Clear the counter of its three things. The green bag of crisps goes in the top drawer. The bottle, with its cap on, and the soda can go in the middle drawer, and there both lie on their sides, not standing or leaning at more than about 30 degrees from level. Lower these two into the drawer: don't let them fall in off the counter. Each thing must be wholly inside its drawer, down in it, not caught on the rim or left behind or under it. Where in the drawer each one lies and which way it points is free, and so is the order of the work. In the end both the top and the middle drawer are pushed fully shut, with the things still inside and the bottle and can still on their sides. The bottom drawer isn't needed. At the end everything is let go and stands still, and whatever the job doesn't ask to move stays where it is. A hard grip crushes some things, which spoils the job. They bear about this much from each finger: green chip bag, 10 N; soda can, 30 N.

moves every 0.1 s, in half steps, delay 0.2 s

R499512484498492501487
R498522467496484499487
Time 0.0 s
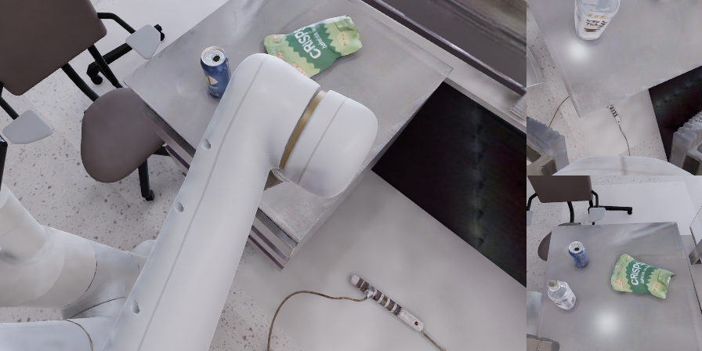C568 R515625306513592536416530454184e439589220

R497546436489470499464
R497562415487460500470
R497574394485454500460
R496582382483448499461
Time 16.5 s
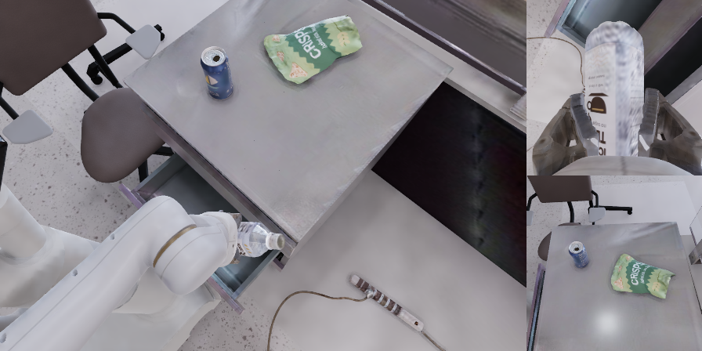C568 R481680281514597521490522403072e396588214

R433610556503520532500
R431610556503520532500
R429610557504522534500
R429610557504522534500
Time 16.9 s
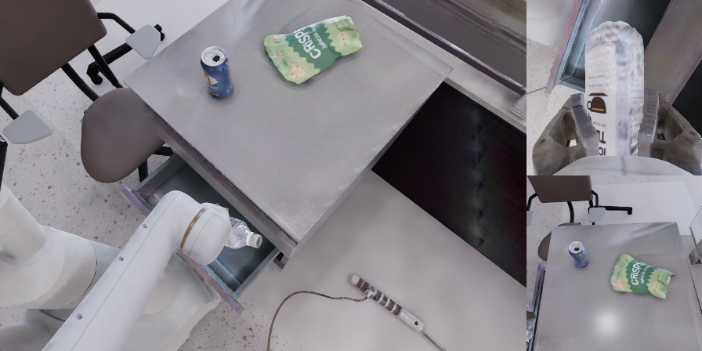C568 R467702292496597522466519408072e417592211

R429610557504520534500
R429610555504520534500
R426612554504522534500e649550551
R428614551503518530500e647554573
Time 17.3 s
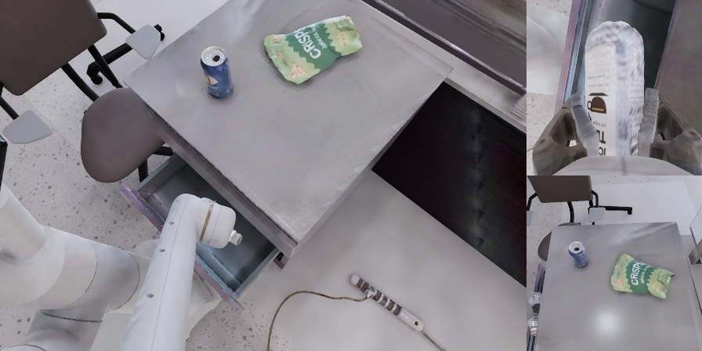C568 R454724303478593528445511417072e445600214

R431616548502514527500
R438610544502510520500
R444608536500504515500
R454592528498498509500
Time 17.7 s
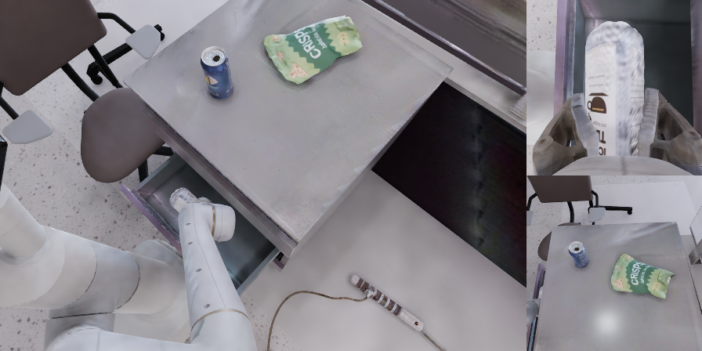C568 R443747314466588535431502428072e472611229

R461580522499494504500
R464588526
R461600531
R465588523500502508500
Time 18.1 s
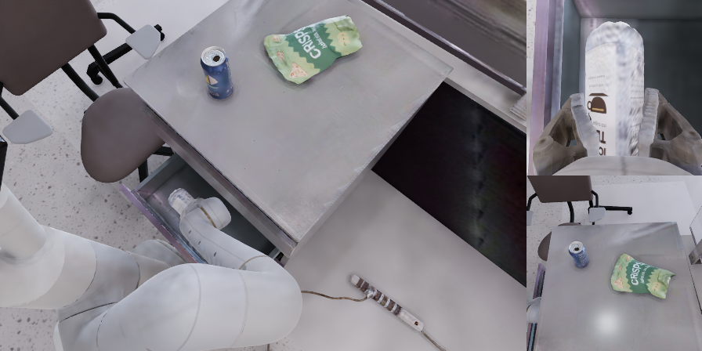C568 R437766319465588534433502426072e491627246

R471572513500502508500
R484562509
R489558505
R493544504
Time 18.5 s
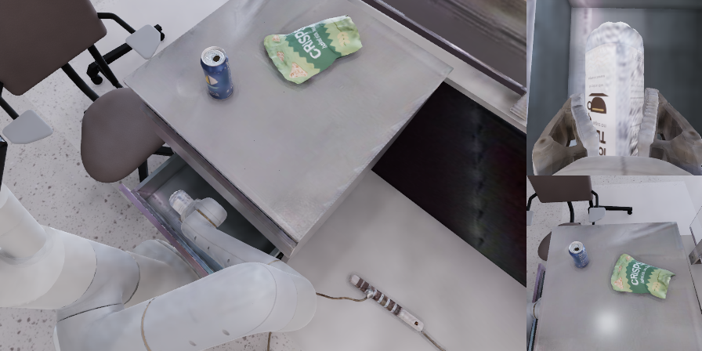C568 R432782322463587534432501426072e504652248

R494530502
R497514503
R499504504
R501500504
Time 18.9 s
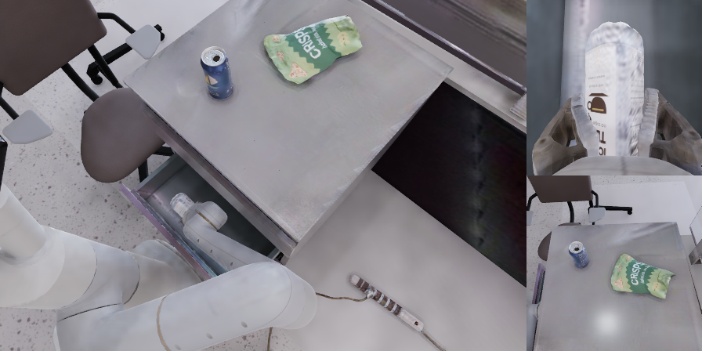C568 R431788322463586534432499427072e507662248

R501500504
hold
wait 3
R500500500500500500524
R500498500500500500524
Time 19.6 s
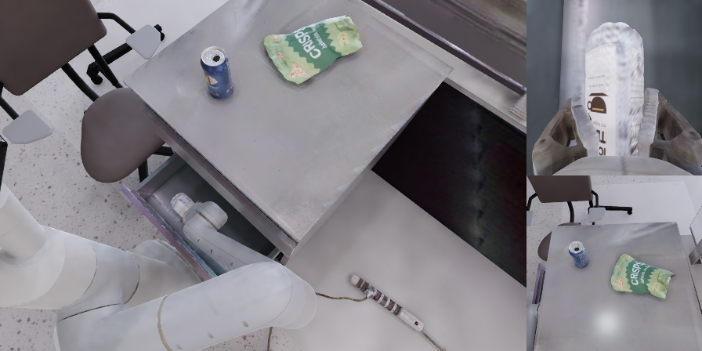C568 R431789322463586534432500427071e508663249

R501480502499500498514
R502460501
R506424498496500495500
R510396497496500493500
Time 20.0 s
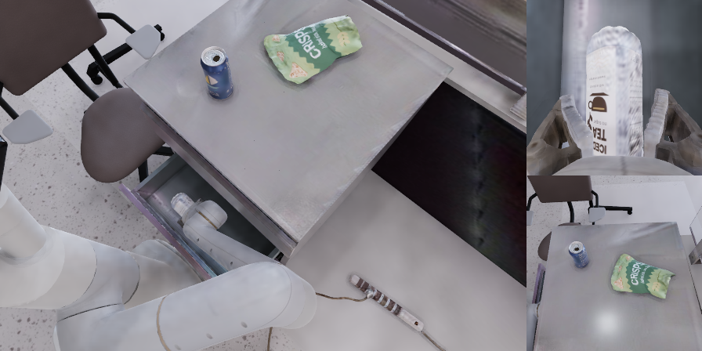C568 R431785323463586534431499427094e505656248

R519374494494498487500
R523364487493498483500
R526356488497490476500
R523356487498484473500
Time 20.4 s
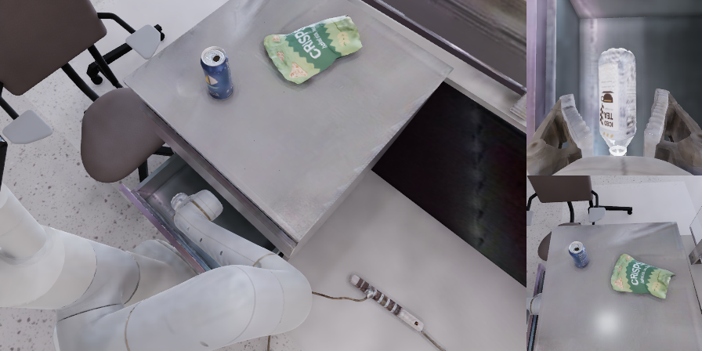C568 R432765321466589529431497428094e494634246

R520358490506472473506
R518356497512462471506
R516358497517458472506
R510360499519452471500
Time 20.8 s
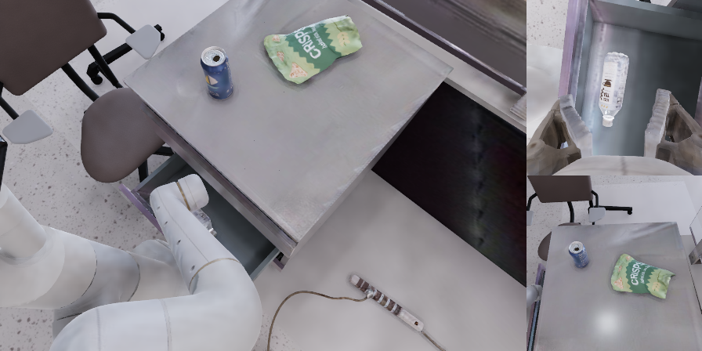C568 R434733318477594525450510414100e461604231

R510364497519452473500
R508366498517454474500
R510370497515456475500
R510374497516458476500
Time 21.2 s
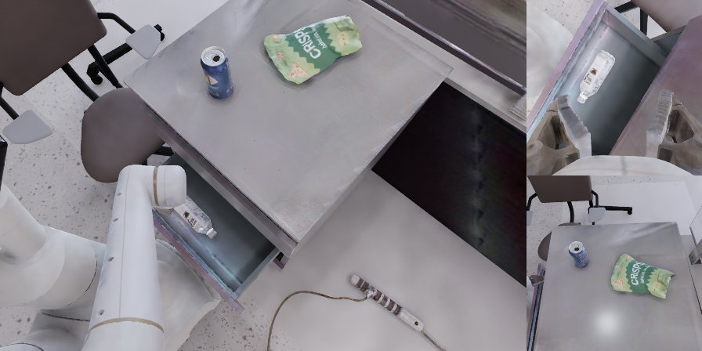C568 R434705317483594530493529405103e428595215

R515372500520456475506
R520364504521454473506e434534455
R533366519526454469506e500540446
R541374532529452466500
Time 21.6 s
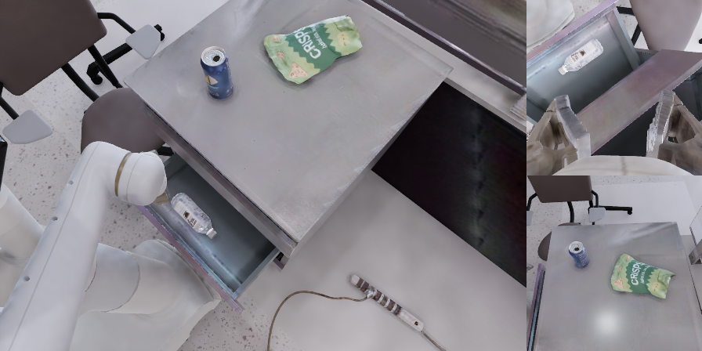C568 R435679317489593535535537414108e404596209

R551390545532454461500
R562402559533456459500
R574418572535460456500
R584428579537464456500e598526487
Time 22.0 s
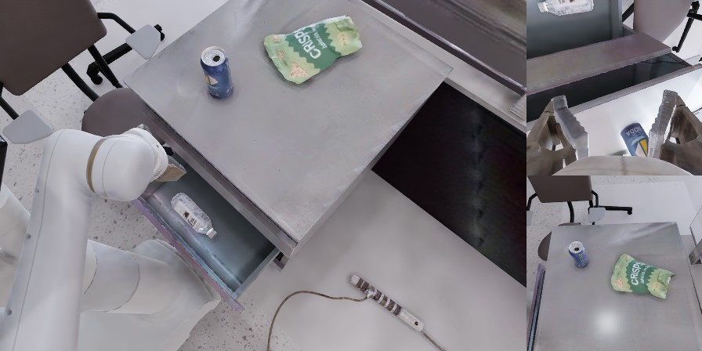C568 R448655326501584554572537441111e412603201

R579444583535464456507e615530493
R571456589535460456507
R549488592530460460505
R528514592523462466500
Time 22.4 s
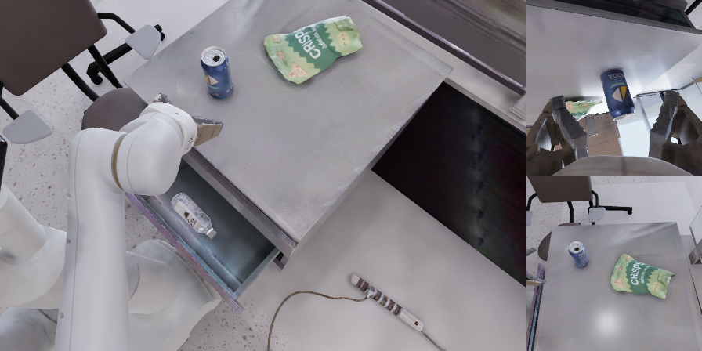C568 R466642343511565575594518471118e431608200

R507528571513470475500
R495530552508478485500
R492518528502490493500
R492510509
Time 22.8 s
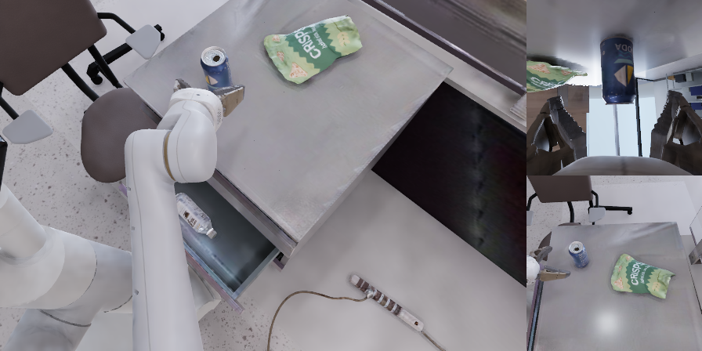C568 R471645357507553584600502491119e449613203

R494502502
R496502501
R496502501
R496502501
R496502501
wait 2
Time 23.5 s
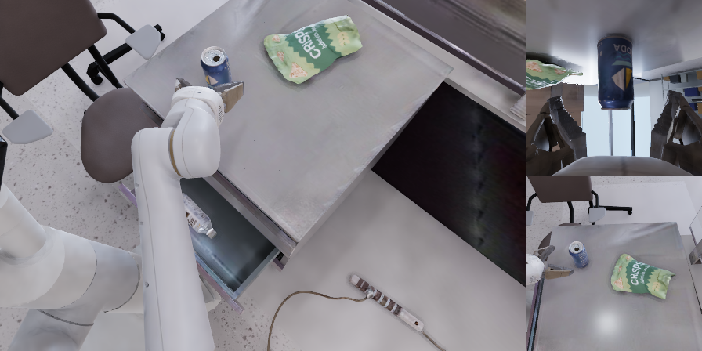C568 R471646359505553585600501493119e453614205

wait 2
R500510515
R503520530
R500530548500498500496
R499536559
R495534558499498498487
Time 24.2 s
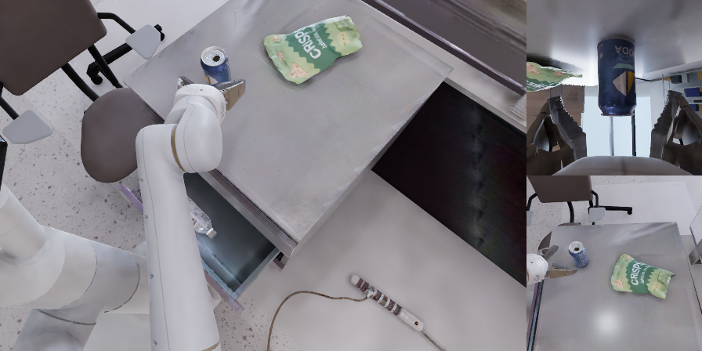C568 R472649363506553585600501493119e455613208

R493530552499498498487
R494522537500498500487
R495516526500498500490
R498506513500498500487
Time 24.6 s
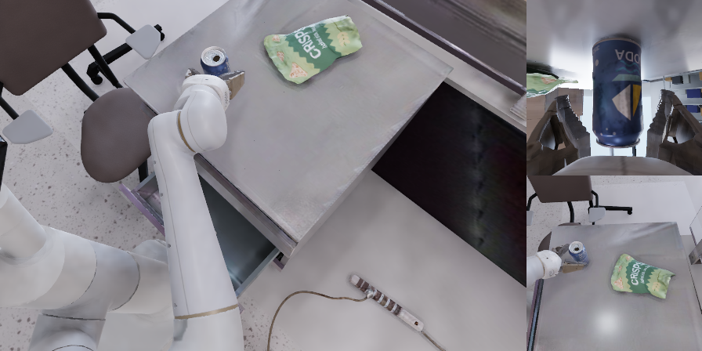C568 R472656374506553585600500493101e463612218

R497502505500498500487
R500500500501500502487
R500498500501500502487
R502498499501500502487
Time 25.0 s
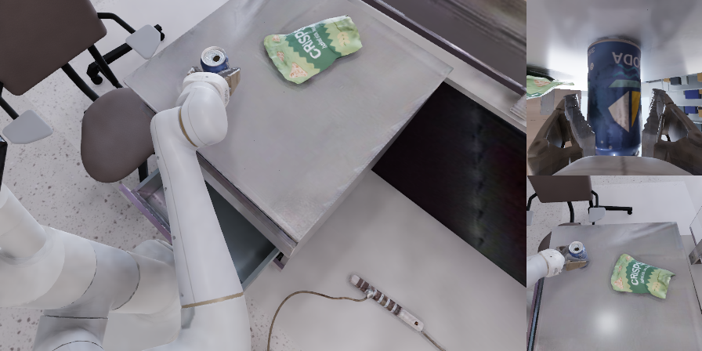C568 R471657376505553585600499494082e465612221

R502498499501500502487
R502498499500500500487
R500498500500500500487
R500500500500500500487
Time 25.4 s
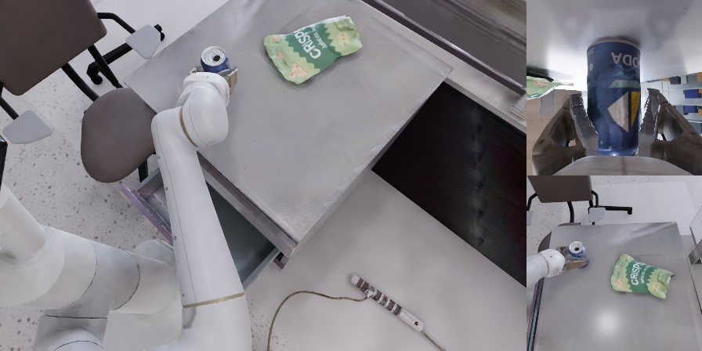C568 R471657376505553585600500494073e465612221

R502500499500500500494
R502500499500500500494
R500500500500500500494
R500500500500500500504
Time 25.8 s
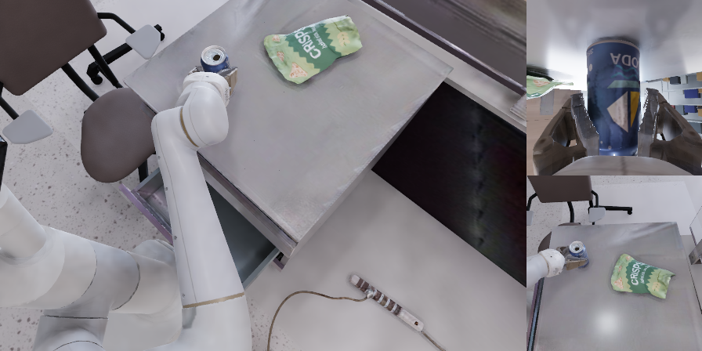C568 R471657376505553585600500494072e465612220

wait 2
R499482496
R495464491
R485440471498506507500
R475428451493512512500
R463450417485522525500
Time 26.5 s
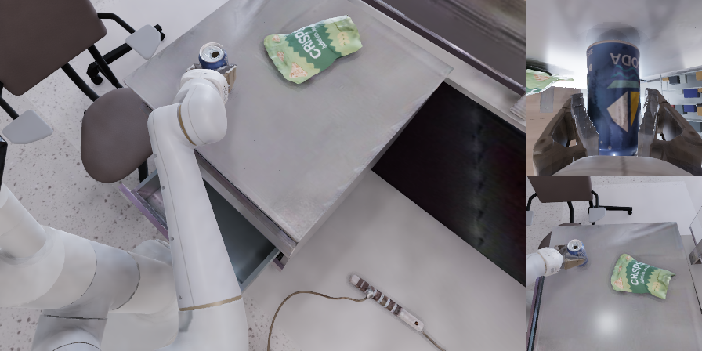C568 R470653374504554584600502494072e462611218

R452482389481530539500
R453504378477534542500
R452518377474536545500
R455528380475538547500
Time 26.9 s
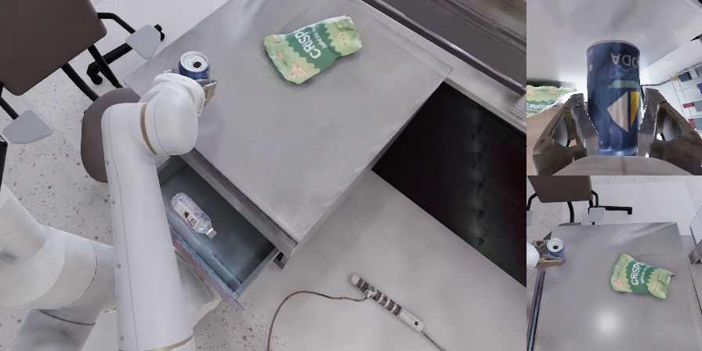C568 R460645356502564577594524477072e443606208

R460536382475540547500e388502454
R473554391476542547500
R483568401476544545500
R494590412476544545500
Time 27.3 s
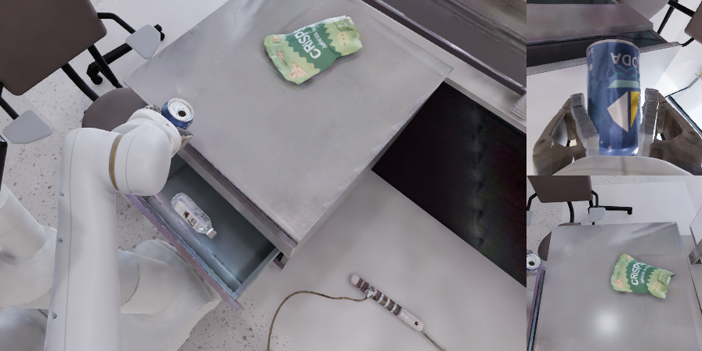C568 R449652332495578563571547447072e422606198

R502604424475544543500
R514620437476544539500
R520626450477544536500
R521630458477542536500
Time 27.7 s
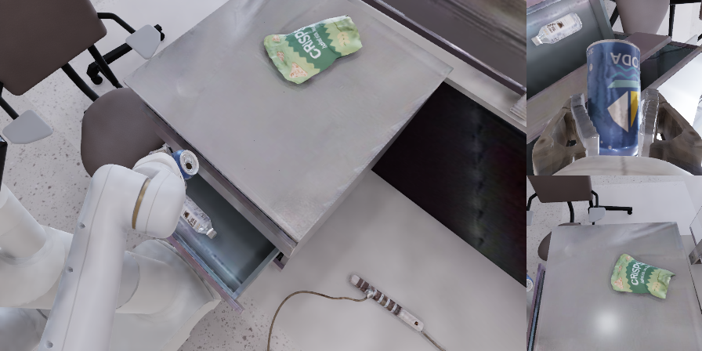C568 R448673314486585551526553419072e414606195

R522630462477538534500
R521630465479538534500
R519630467479538534500
R521632465479536534500
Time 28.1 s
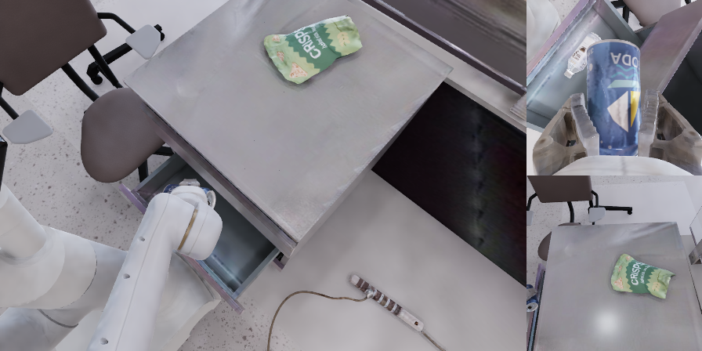C568 R453696306480587544489543410072e423605196

R521630465479536535500
R519630465479538535500
R519632467481538535500
R518632470484530530500
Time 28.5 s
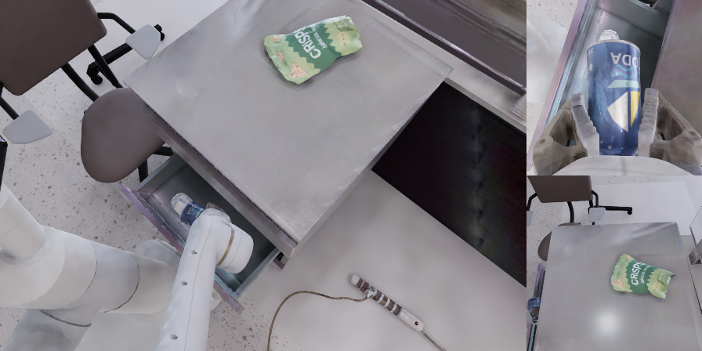C568 R460725298469587538449519416072e449614197

R516634470487524525500
R515634475492514515500
R516636478497506509500e594578522
R512628484498502507500e585576527
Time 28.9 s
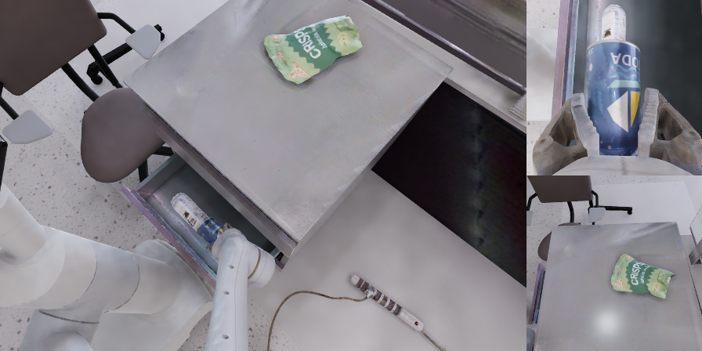C568 R465752291463585536432502426072e470628199

R511622488
R507596494
R501576496
R501564498
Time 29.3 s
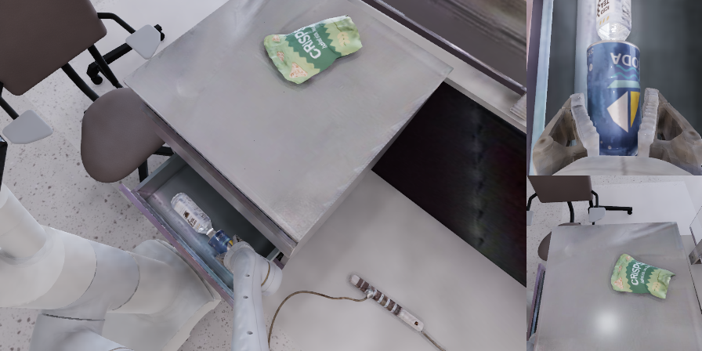C568 R468774288461585536432500427072e483641202

R498560501
R499544502
R497530503
R501516502
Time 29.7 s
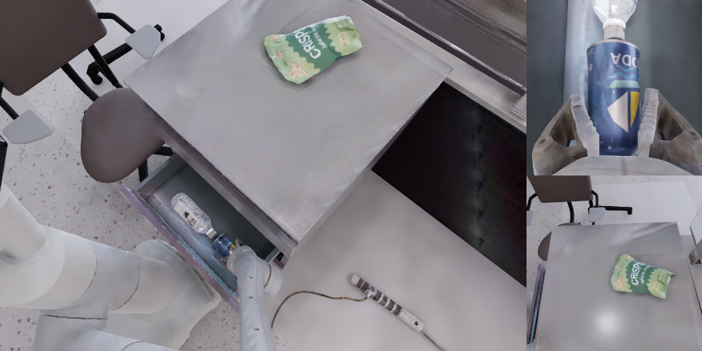C568 R469786288461585536432499427072e490650204

R500506500
hold
hold
R501502502501500498524
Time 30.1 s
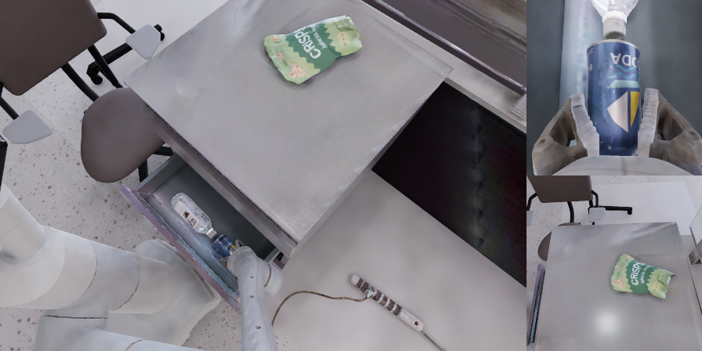C568 R468789288460584536432499427072e492653205

R500500500501500498524
R498480499500498500514
R500462500
R502428499499496498500
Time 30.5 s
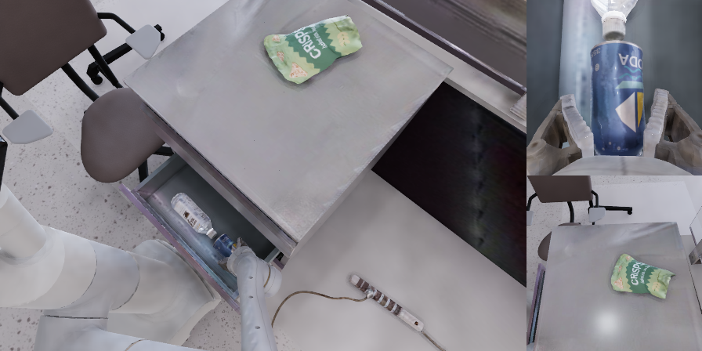C568 R468788288461584536432500427094e491651205

R501400498499492496500
R502378499500472485460
R498370499499452477460
R495390483498442473460
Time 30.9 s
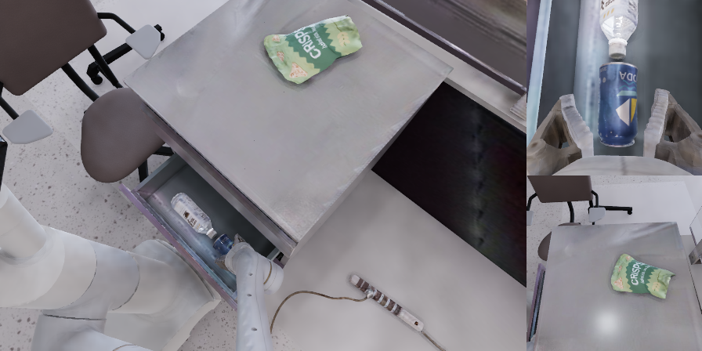C568 R467770288459586531440500420080e482638204

R489414464498438471463
R481452429498440471468
R475478403498438471484
R471492383496438472489
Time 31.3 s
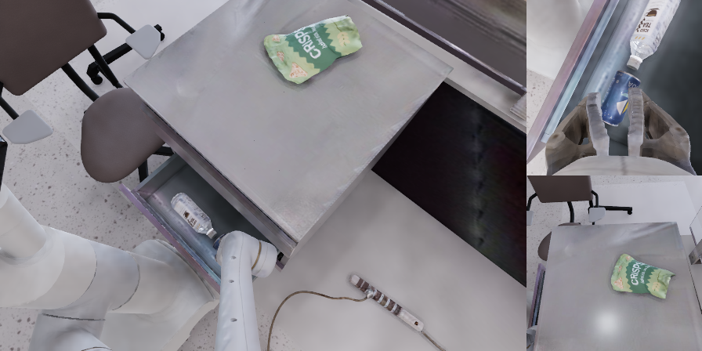C568 R464752280466593513483508402021e468621204

R471496383496440472493
R472510387496444474488
R473520391497444476491
R479560425497462484500
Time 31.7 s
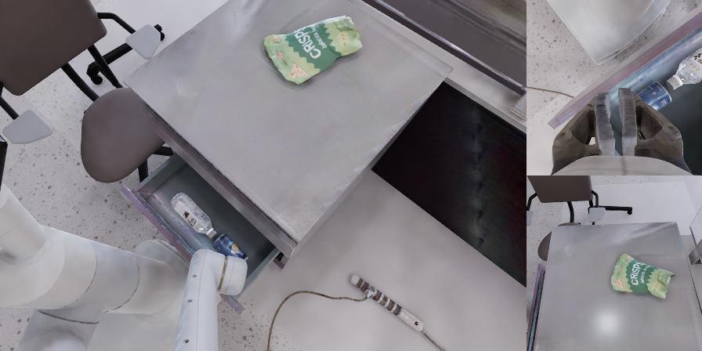C568 R458752260479598500525505403005e454613200

R487596456497482490500e583550504
R486598489500490500500e615574507
R491582505501494504500
R503550516
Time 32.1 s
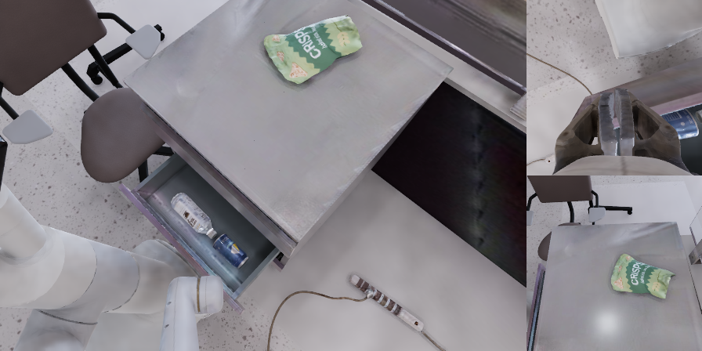C568 R456768246492600495548499412000e456615199

R509524524
R521508529
R523504529
R529502535507494494500
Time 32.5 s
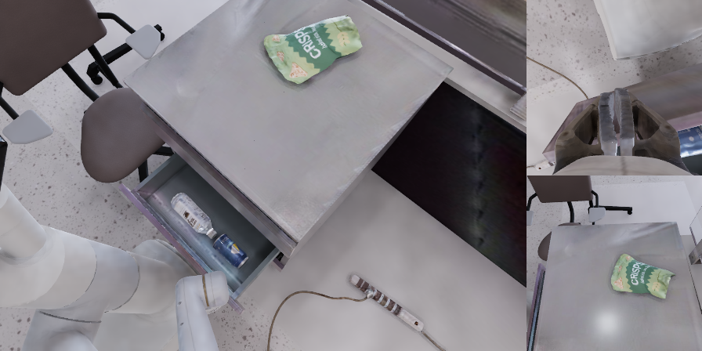C568 R458775249490599494549500413000e468624200

R536500543514486490500
R549498558522476483500
R561498571527470477500
R569496584530464474500
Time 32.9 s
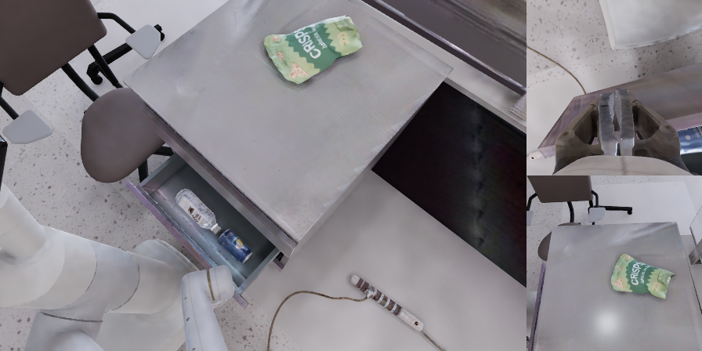C568 R465775255497600501557502418000e471626201

R572496587532462474500
R572496587534462475500
R572498585532464476500
R567498578530466476500
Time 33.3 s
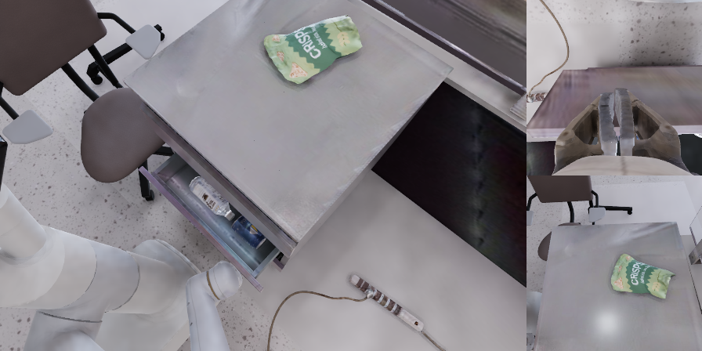C568 R480775272513596524579505439000e472630199

R562498573529468479500
R545500553521478485500
R532502536514486492500
R520502523507492496500
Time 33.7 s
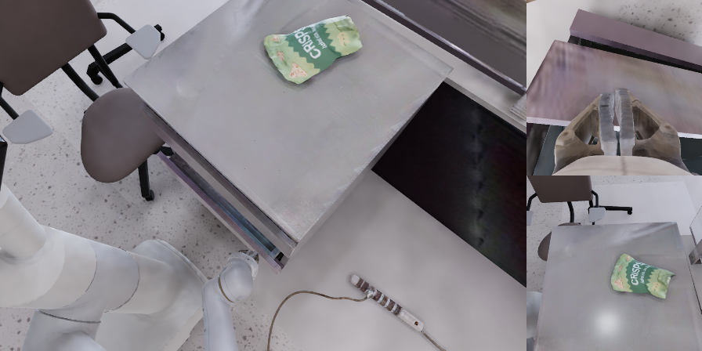C568 R492775286520587545591501459000e475637195

R513500517
R512498519
R513496523
R513496521
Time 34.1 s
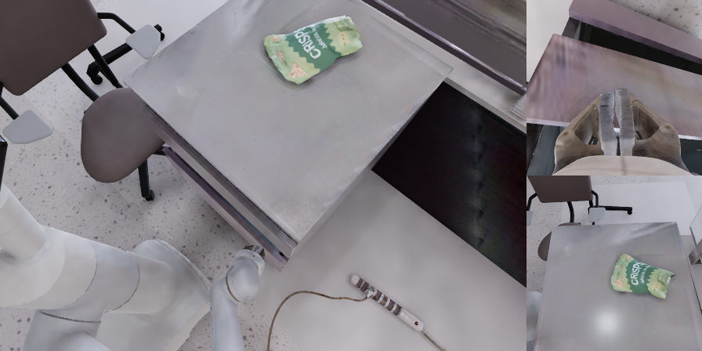C568 R496775289520586548592500462000e478640196

R512496519
R506498513
R505496509
R505494511
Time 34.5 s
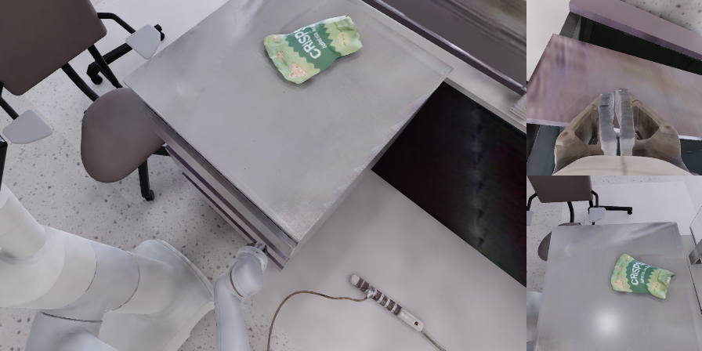C568 R497776291519586548592500462000e478640196

R505494511
R505494509
R505494509
R505494511
R505494511
R499482502507504494500
R493468498510510491500
R479442479516522489500
R466428462519530486500
R456410444523540480500
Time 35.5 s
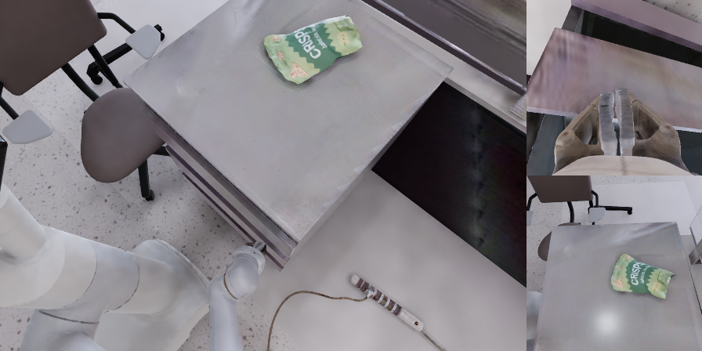C568 R496769290528581551589498455000e468643187

R449394442527544477500
R466380458525534480500
R489370476522522483500
R513364496518508484500
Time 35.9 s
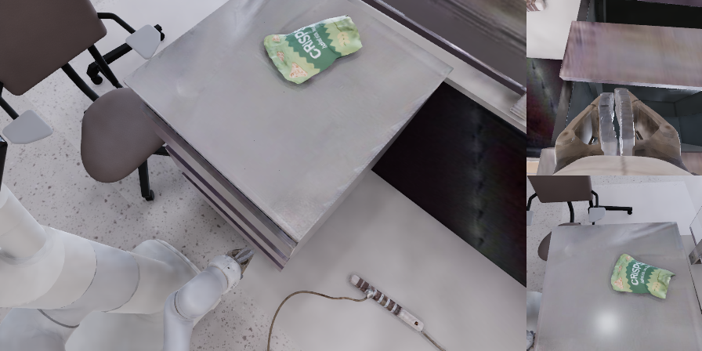C568 R488748281552567553573496432000e439643170

R525366505515500487500
R534364510513500488500
R534366510513500488500
R531368512513500488500
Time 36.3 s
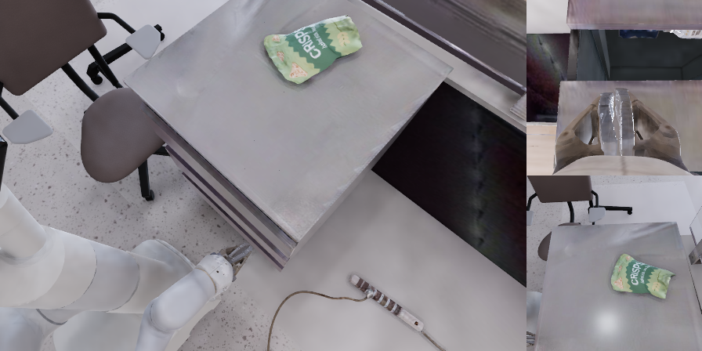C568 R491721283559554560572499430000e413630171

R531368512513500488500e415428557
R535396521509498489500e464452540
R542426529505498490500
R540470544505498496500
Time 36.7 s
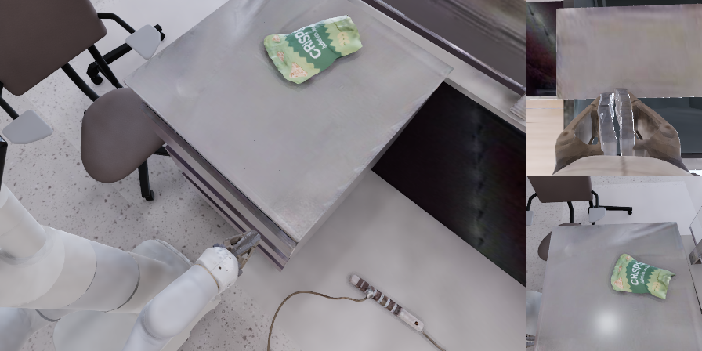C568 R498696286562544565572500431000e402619178

R540500551
R536518556
R535524554
R533526553
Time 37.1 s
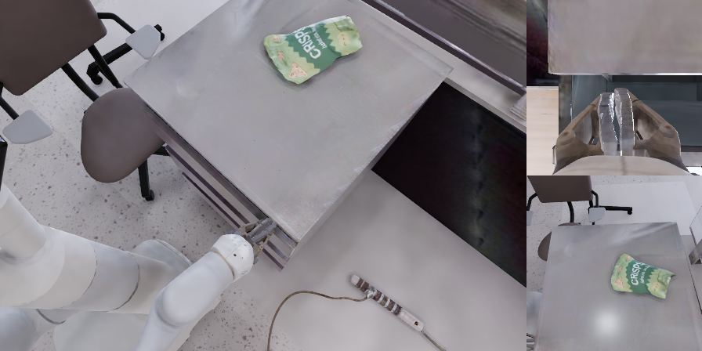C568 R508693294564542565572499430000e415621177

R533526553
R523520541
R513514529
R503512510
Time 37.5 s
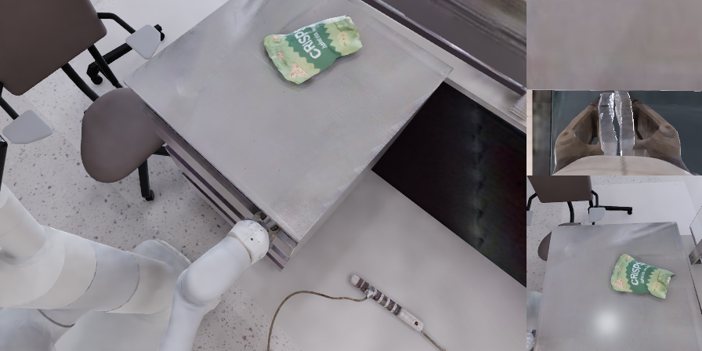C568 R514698303563542566572500431000e433629176

R494514500
R486512488497506505500
R482510482494510508500
R474512476490514509500
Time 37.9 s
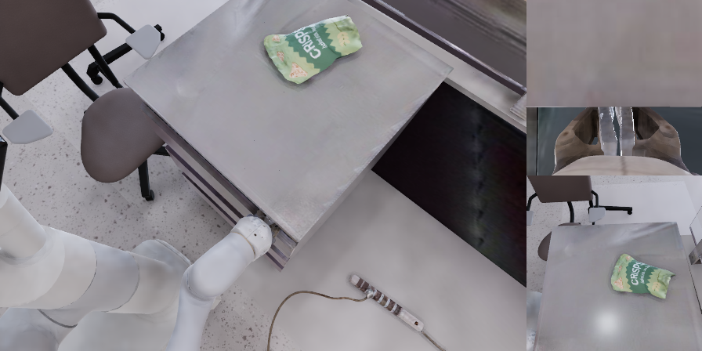C568 R515700304563542565571501430000e437630177

R470514471489516512500
R464516465486520517500
R461518460483524520500
R458516458483524520500
